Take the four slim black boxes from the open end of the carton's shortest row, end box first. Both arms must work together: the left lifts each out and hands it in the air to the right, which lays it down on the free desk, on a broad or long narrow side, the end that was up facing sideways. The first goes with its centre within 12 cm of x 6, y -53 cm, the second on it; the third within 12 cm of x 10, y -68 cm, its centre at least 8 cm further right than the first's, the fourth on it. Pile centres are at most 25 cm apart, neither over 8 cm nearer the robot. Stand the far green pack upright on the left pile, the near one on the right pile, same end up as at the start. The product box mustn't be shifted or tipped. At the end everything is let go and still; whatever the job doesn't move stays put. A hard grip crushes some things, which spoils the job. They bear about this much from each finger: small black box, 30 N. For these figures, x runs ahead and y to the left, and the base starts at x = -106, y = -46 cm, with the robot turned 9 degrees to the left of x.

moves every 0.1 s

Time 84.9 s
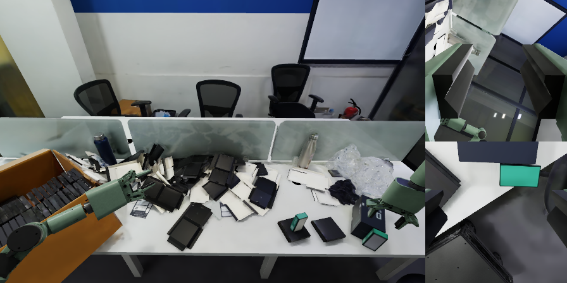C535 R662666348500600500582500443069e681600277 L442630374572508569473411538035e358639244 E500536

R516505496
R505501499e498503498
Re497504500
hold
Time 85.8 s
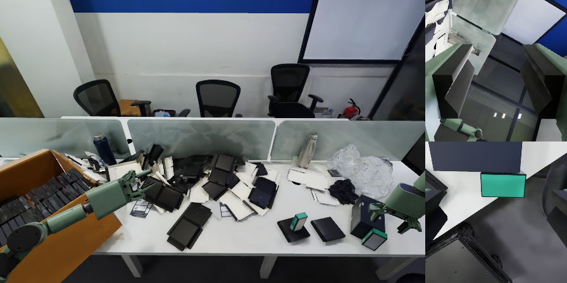C535 R665672347500600500581500441069e681602273 L442630374572508569473411538035e358639244 E500536

R503529495
R502527496499501500490
R500524498499501501493
R499523500500500501491
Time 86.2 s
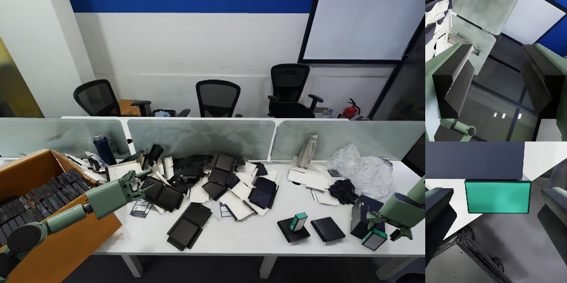C535 R666683346499600500580500440058e679606271 L442630374572508569473411538035e358639244 E500536

R500522500500500500495
R500513500500500500490
R500504500500500500493
R500501500500500500492
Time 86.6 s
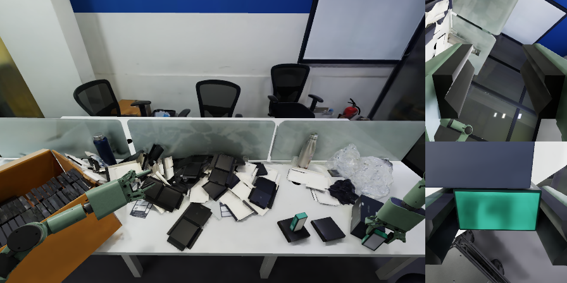C535 R666688346499600500580500440046e677608270 L442630374572508569473411538035e358639244 E500536

hold
hold
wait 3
R499490498
R498480497
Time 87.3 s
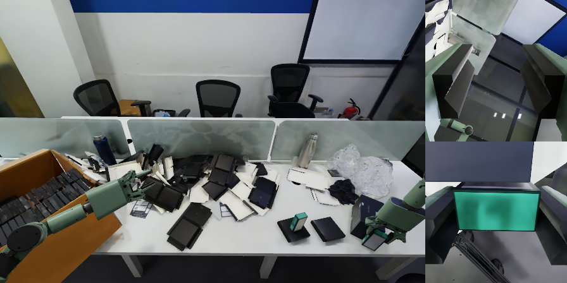C535 R665686346499600500580500440046e678607270 L442630374572508569473411538035e358639244 E500536

R495465497
R491454498
R477460507500493499500
R464470515500486499500
